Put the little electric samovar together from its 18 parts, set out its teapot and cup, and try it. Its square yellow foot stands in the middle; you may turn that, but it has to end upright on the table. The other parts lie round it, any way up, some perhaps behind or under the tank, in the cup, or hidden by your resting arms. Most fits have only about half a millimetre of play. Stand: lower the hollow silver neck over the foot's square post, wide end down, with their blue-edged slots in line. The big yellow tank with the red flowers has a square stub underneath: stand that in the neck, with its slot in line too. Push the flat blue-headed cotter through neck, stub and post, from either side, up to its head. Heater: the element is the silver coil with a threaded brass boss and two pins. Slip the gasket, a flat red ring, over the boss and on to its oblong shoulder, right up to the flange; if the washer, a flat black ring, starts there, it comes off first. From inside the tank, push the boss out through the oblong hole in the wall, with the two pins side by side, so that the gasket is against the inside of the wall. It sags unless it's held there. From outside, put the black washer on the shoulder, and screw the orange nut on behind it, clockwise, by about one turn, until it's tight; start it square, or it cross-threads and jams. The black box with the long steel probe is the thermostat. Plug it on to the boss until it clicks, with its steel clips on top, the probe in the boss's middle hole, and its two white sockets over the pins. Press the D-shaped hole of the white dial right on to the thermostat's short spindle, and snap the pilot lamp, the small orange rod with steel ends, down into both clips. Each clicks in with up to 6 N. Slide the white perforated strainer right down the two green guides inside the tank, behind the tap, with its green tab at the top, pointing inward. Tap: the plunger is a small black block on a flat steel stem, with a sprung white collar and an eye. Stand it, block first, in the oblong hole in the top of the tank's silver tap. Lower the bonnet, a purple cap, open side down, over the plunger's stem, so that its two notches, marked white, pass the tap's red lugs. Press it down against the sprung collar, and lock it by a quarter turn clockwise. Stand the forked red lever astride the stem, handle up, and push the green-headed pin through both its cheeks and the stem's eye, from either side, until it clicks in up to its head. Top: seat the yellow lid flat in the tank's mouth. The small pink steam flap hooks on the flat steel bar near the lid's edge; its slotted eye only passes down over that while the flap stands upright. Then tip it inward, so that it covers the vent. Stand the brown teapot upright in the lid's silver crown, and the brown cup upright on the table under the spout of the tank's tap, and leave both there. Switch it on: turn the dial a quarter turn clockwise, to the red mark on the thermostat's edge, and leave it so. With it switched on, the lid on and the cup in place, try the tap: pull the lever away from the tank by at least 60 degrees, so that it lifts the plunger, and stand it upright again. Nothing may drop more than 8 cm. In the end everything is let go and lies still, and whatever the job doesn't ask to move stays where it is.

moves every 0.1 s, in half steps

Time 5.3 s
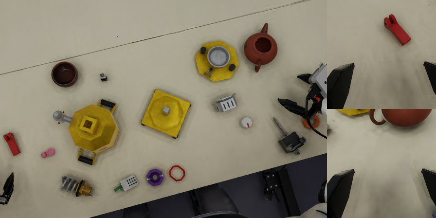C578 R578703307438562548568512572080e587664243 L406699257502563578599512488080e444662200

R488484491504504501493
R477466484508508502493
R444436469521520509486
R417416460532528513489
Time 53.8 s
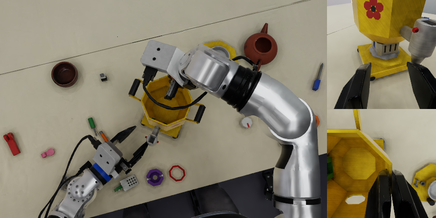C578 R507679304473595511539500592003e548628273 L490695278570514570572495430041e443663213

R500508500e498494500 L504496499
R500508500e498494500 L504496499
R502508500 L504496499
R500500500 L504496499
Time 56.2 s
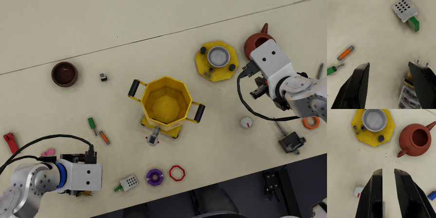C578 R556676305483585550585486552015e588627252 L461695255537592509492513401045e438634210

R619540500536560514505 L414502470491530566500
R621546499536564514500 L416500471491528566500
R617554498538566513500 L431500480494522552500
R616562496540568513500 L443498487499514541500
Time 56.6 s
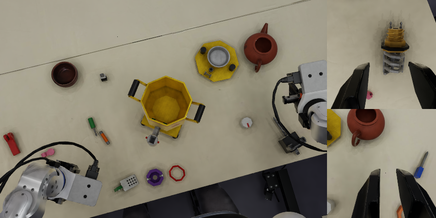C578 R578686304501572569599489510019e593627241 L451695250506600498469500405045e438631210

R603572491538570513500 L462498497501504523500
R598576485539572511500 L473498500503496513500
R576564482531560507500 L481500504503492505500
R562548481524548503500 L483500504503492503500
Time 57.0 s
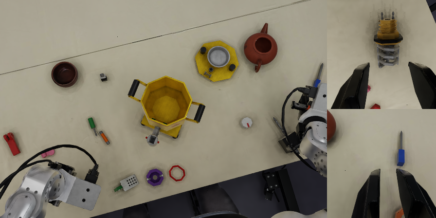C578 R589698303522559578597497475019e593635246 L449695249500600498465498406045e438631209

R540524487512528501500 L483500504503492503500
R525512487502514498500 L485500505503492503500
R517504488497506497500 L487500503503492503500
R511508486495502497500 L491500502502494502500
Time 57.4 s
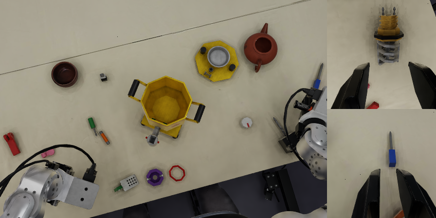C578 R593700303530554579593501464019e593639247 L448695249499600499467499405045e438631209

R511508486 L494500501
R511508486
R509508488
R504504493
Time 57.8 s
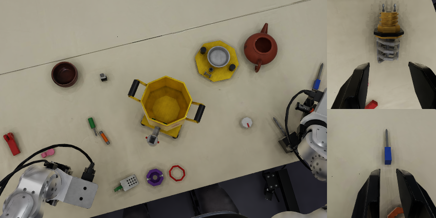C578 R594701301531555578593499463019e593639247 L447695249498600499469499405045e439631209

R501502494
R501502496
hold
hold
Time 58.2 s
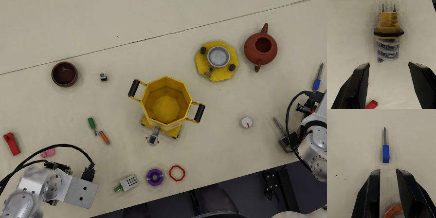C578 R594701301531556577593499463019e593639247 L447695249498600499469499405045e438631209

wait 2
R502506509
R505512515
R508516528
R507514534
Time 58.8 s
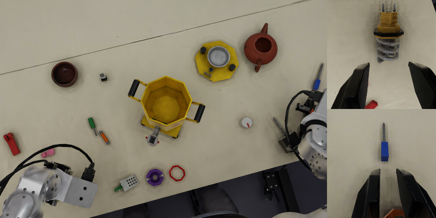C578 R595705302531557576593498463019e593642247 L447695249498600499469499405045e439631209

R506510536
R502500527
R503500521
R502502517
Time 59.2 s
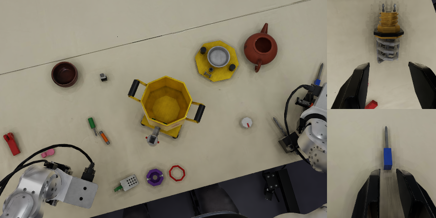C578 R596706305531556577593498463019e592645247 L447695249498600499469499405045e439631209

R504506517
R504504517
R504504517
R504504519e500520492
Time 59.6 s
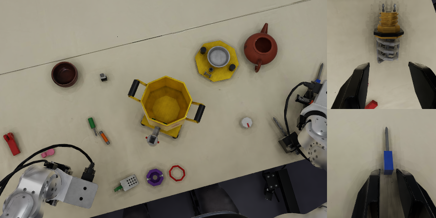C578 R597708307531556577593499463019e592647247 L447695249498600499469499405045e439631209

R503502515e503520488
R501496515
R494496509
R494496507500498500481
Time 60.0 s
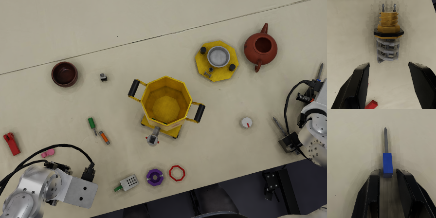C578 R598709309531556577593499463019e592649246 L447695249498600499469499405045e439631209

R497496505500498500481
R497496505500498500490
R497496503502498500491
R499496504502500500491
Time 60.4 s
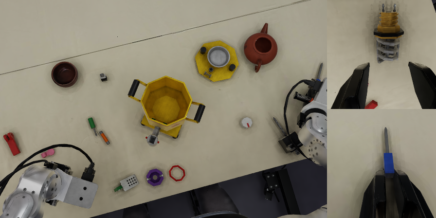C578 R597709309531556576593499463009e592649246 L447695249498600499469499405045e439631209

R499496504
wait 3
R500490502
R500482500
R491468496500494500491
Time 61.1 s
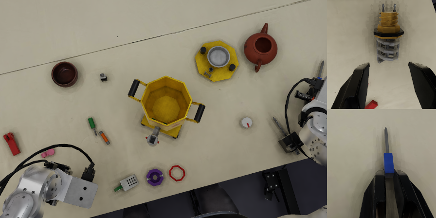C578 R597706309530555578593499464009e593647246 L447695249498600499469499405045e439631209

R483460492500490500491
R448470478500470502491
R417484467500452502491e512474474
R389492458502432502491e510482474
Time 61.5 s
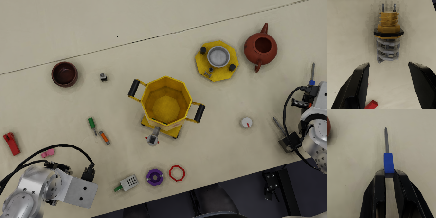C578 R589702304515556581598499483009e595642243 L447695249498600499469499405045e439631209

R374488461505424503491
R365484463509420504491
R365492455505418503491
R371500446502418500491
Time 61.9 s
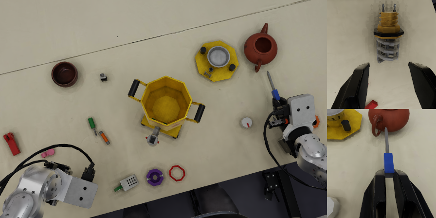C578 R566699299474552581595500530009e595640241 L447695249498600499469499405045e439631209

R374504440500420498491
R375504439502420498491
R373506436500420500491
R377506437500422500491
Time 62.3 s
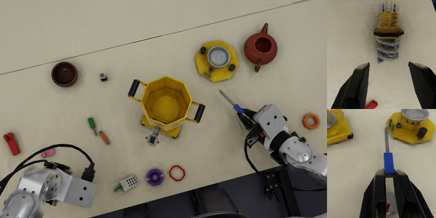C578 R547699291442550565574499567009e595642242 L447695249498600499469499405045e439631209

R383508438498424500491
R410508447498440498491
R436508457497456497491
R467508472497476497491
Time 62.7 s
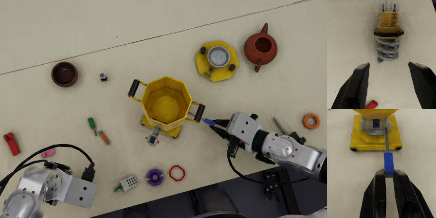C578 R529699284422550538543497590009e593647246 L447695249498600499469499405045e439631209

R484506482496490501491
R494504488
R494502490
R494502490
R494502490
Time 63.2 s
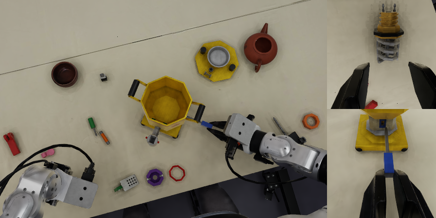C578 R528699283421550536540498592009e593647246 L447695249498600499469499405045e439631209

R495502493
R497500495
hold
hold
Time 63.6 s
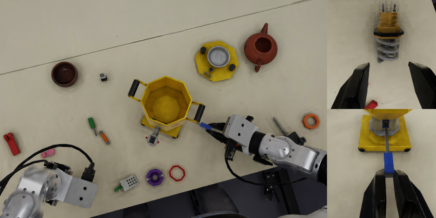C578 R528699282421550535540499592009e593647246 L447695249498600499469499405045e439631209

hold
hold
R497504503498498500491
R492506506496498501491
R494506509
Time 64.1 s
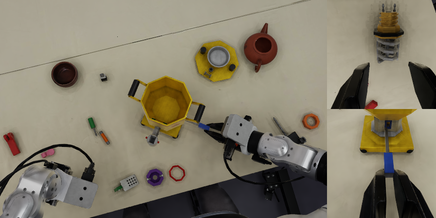C578 R526700282420550533538500592009e592648247 L447695249498600499469499405045e439631209

R494504509
R490500510
R492500508
R498500508
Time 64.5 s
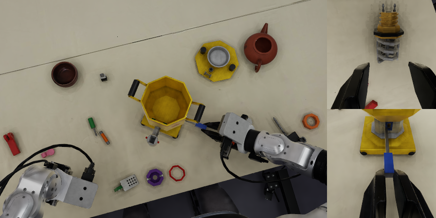C578 R525700282420550532538501593009e592649247 L447695249498600499469499405045e439631209

R501498506
R501498506
R501498506
R501498506
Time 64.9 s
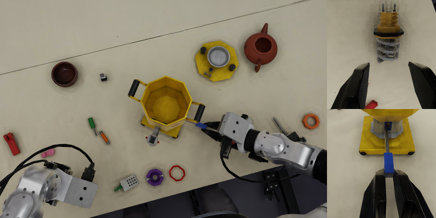C578 R525700283420550533538501592009e591649247 L447695249498600499469499405045e439631209

R501498504
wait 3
R498500502
R495500503
R493500505
